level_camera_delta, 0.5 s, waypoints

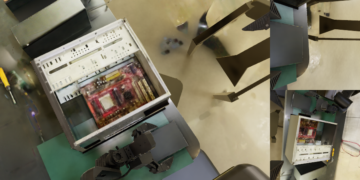R 206 541 349, -61 77 -18, -52 -21 83, 108. L 106 942 97, 67 67 33, 45 -1 -89, 108. Camera 954, 0 96 29, 100 0 0

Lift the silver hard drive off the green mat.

R500500500 L506508504499500501460
